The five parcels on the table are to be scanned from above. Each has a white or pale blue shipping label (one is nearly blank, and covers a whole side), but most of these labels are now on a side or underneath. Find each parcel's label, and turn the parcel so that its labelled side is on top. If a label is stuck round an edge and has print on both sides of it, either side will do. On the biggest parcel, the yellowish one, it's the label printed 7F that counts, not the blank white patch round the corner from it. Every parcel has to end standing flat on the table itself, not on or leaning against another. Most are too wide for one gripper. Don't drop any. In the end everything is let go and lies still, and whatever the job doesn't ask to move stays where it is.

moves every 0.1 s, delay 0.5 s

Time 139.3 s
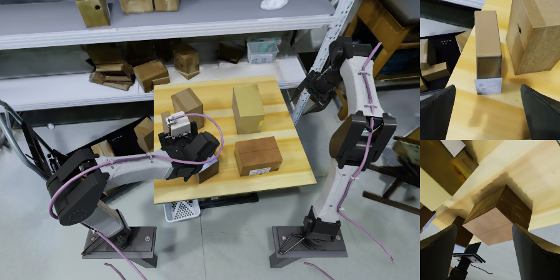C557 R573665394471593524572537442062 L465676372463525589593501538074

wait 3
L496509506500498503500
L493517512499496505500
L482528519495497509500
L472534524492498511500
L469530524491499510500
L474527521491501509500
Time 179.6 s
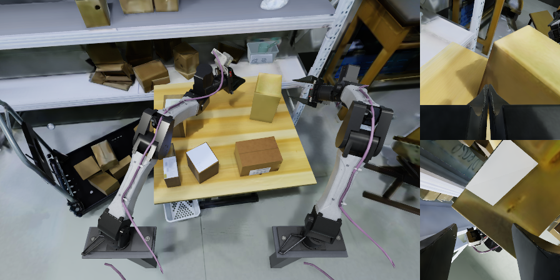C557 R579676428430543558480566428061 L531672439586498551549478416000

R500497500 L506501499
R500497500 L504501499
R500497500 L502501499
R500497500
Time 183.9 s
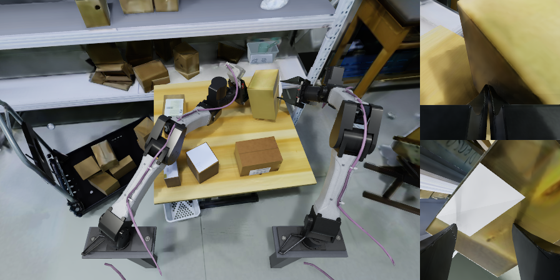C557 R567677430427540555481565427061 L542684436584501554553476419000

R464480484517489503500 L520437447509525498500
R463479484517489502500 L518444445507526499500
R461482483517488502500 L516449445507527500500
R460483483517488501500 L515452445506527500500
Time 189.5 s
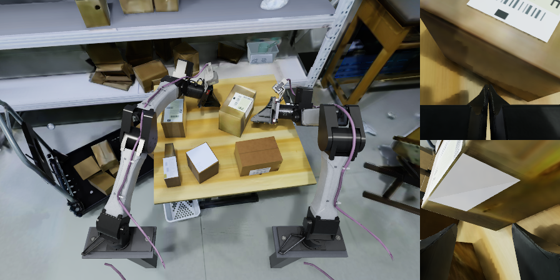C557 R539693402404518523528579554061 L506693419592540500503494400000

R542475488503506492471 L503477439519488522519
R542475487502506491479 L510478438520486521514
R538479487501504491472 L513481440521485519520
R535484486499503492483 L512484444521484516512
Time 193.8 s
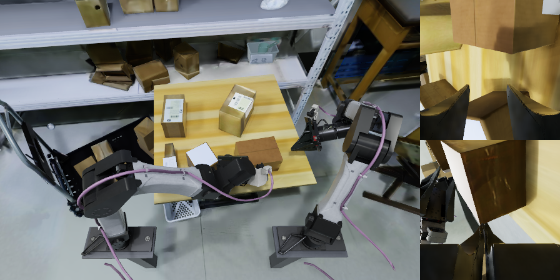C557 R569689366410543504542590492000 L515688353538560571509574433042

R477527490493501504500 L528516505500498495500
R472517489495500503500 L529511504500498495500
R471506490498500502500 L528504504500499495500
R474499491 L524495503500499495500
R478493492500500501500 L520492504500499495500
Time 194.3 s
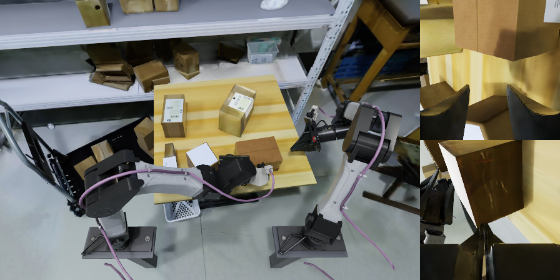C557 R568693366409542505542591491000 L518690354539557572511575435042

R482488493 L522488499499501493500
R483488492499499503500 L528485494498504491500
R481487491498498505500 L534481490496507489500
R478486490497498506500 L541478486495510486500
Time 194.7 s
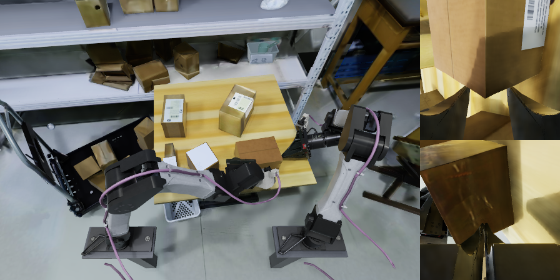C557 R561700364409541504540591489000 L524696355539558572511575434042

R478486490497498507500 L542478486495511486500
R477486489497498507500 L543478485495511486500
R478479493498498506500 L542467485495511484500
R479473497499498506500 L541456484495511483500
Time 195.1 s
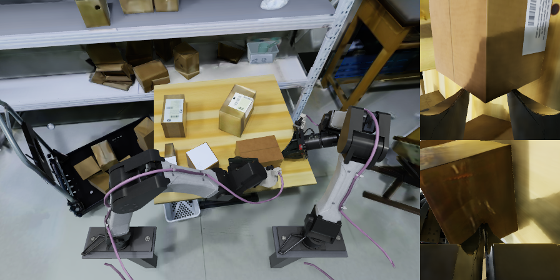C557 R560700364409542505541591491000 L525696355538557573512575435042

R479465497500498506500 L540450484495511483500
R480458498501498506500 L539444484495511483500
R480458497501499506500 L538445484496511483500
R480461496501499506500 L538449484496512484500
R479468495500499507500 L536458484495511485500
R479474495499499507500 L536464484495511485500
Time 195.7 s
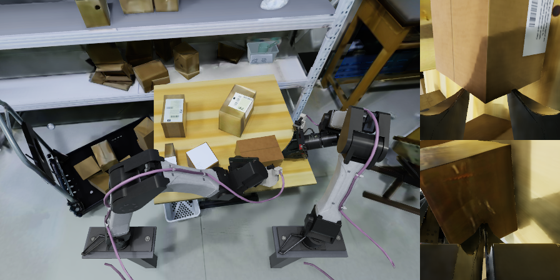C557 R560699364409542505542590491000 L525694355537557573512575435042

R479477495499499507500 L536467485495511485500
R479478495499499507500 L536468485495511485500
R479478495499499507500 L536468485495511485500
R479478495499499507500 L536468485495511485500
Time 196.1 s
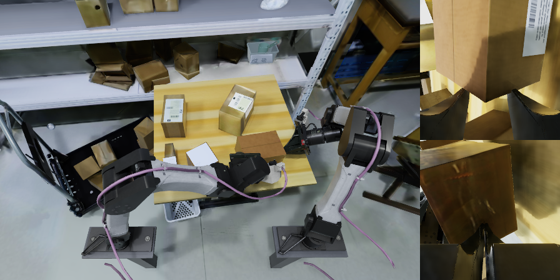C557 R560692365410543505542590492000 L525687355538556573513575436042

R479478495499499507500 L536469485495511485500
R479478495499499507500 L536469485495511485500
R485480495500499506500 L536466488491511484500
R491482495502500505500 L535464491487512484500
R493481498501501506500 L537461492481512481500
R493480500500502507500 L538459493477511478500
R493478503500502507500 L537464494474508477500
R493478505500502508500 L537469494472507478500
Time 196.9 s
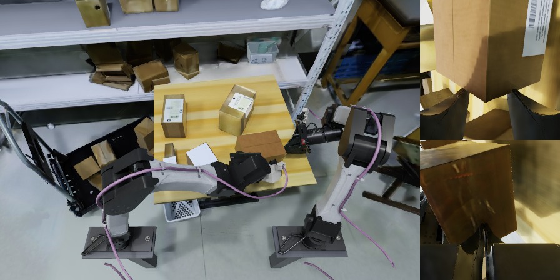C557 R560692365410543505542590492000 L525686355538557573512575435042

R493477506499502508500 L535471495471505478500
R493479507499502509500 L533473497471504478500
R492481507498502509500 L530478498471503479500
R492483508498502508500 L529480498471503479500
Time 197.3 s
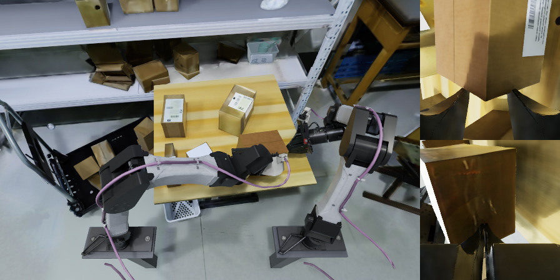C557 R562690365410543506542590491000 L528683356542567562513563423042

R492483508499502508500 L528479498471502478500
R492483508498502508500 L527477498472501478500
R492485508497502508500 L525477498472500478500
R492488508497502508500 L524476499472500478500
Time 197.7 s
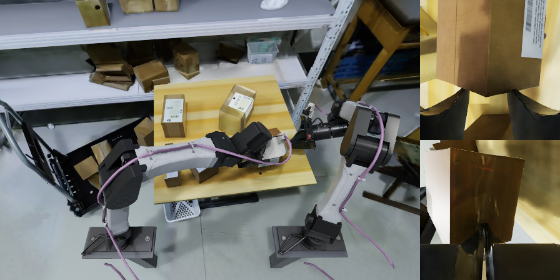C557 R563686368409541507540591491000 L530678358550574545521540411042

R491489508497502508500 L523477501473499477500
R491489508496503508500 L522477502473498476500
R491491509496503507500 L518486501471497477500
R491492509496503507500 L514494500470496479500
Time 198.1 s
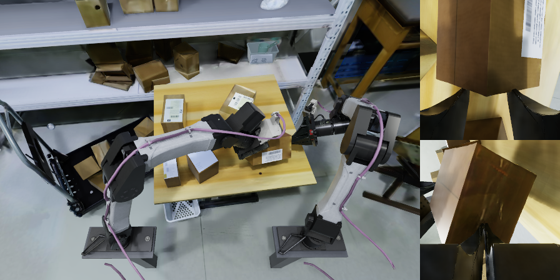C557 R565684370408539509538592490000 L531677361557577530528517405042

R489495509495502507500 L511498500469495480500
R487497509495502507500 L507503500468494481500
R483501506494502507500 L505507501470493482500
R480504502493501508500 L502510501471492483500
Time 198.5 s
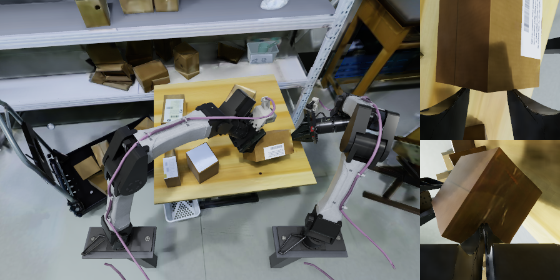C557 R566683374407536511535593489000 L532677363568572514534485407042

R478508498492501508500 L501514501476494486500
R477514494491500508500 L500517502480495489500
R477518492491499507500 L501520503487497493500
R478519491492498507500 L502521503493498496500
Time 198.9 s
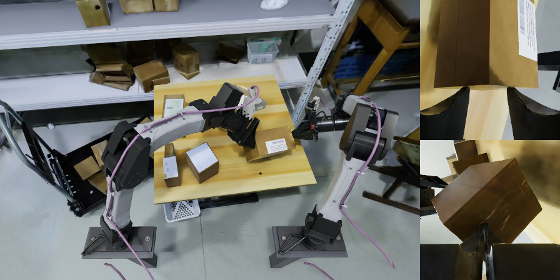C557 R567684377407535513533593487000 L533677366580560504536459416042

R481518493494499506500 L501521502495500498500
R485517493495499505500 L501522500496500499500
R485514491495498504500 L502518499
R485512489494497503500 L502514499
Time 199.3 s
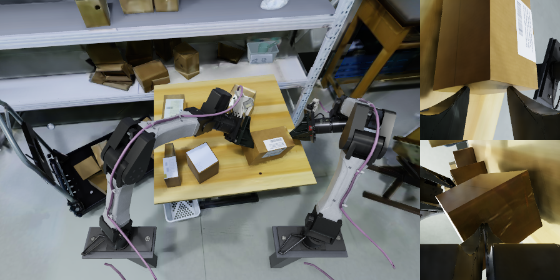C557 R566690379407534516531594485000 L532684368588548500534438429042

R486510489494496501500 L502507502
R486509489495496501500 L502505503
R487509489495496500500 L502505503
R487509489495496500500 L502505503
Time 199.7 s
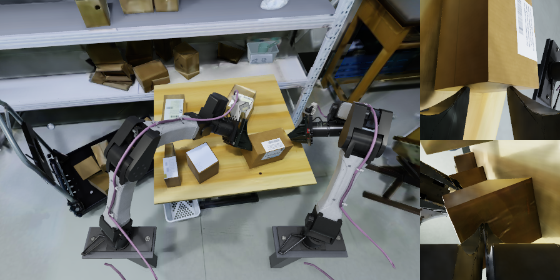C557 R566693381406529518527595484000 L532689368589545497532434432042

R487508489495496500500 L502505503
R487509489495496500500 L502505503
R487509489495496500500 L502505503
R486509489495496500500 L502505503
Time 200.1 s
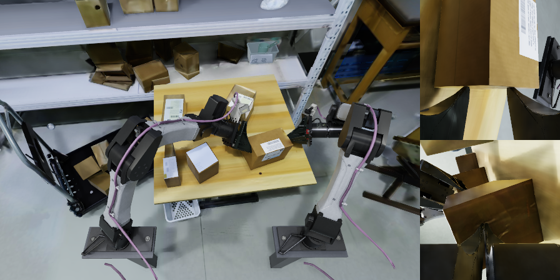C557 R566693380406529518526595483000 L532690367589546496531433433042

R487508489495496500500 L502505503
R486508488495496501500 L502505503
R490497494499496499500 L503494501500500499500
R493486500504497498500 L504483499500501498500
R498492503504497497500 L499490494499501499500
R503499504505497497500 L495496490498502500500
R509501504504497496500 L489493488500503499500
R514504503502496496500 L485489486503504498500
R518497498503495490500 L488472495508508496500
R522488493508494483500 L493456505511512495500
R525480487510492478520 L486436513512508496510
R527472482511490474520 L478418524513502495510
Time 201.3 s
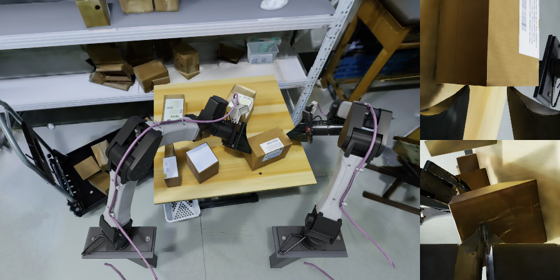C557 R566691382406529518527595486000 L531693366588548495533432434042

R528466481514489471540 L466408527513494496530
R529467479513489470540 L462403527513490496524
R527471478511489472540 L459410522511488497524
R526474478509490473537 L458418520509487498511
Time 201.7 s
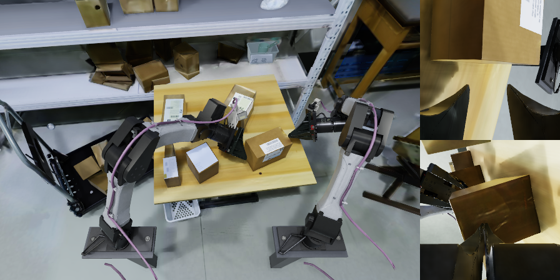C557 R571691382407535515533593487002 L527692362585552490533434432044

R522478480507491477524 L462432516507488499507
R519480482506493479510 L466441514507489499500
R515482486506494483500 L473450510506492498500
R511482488505496487500 L477455507506493497500
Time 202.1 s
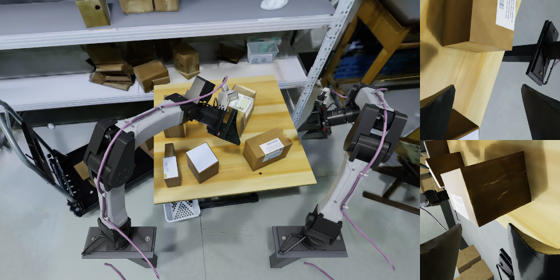C557 R579681377418557511557582501064 L514668368583555500540439432080

R508485491505497491500 L485464504506496497500
R506488493504498493500 L491470502505498496500
R504490494504498494500 L494474501505499496500
R503490495503499495500 L495476500504499496500
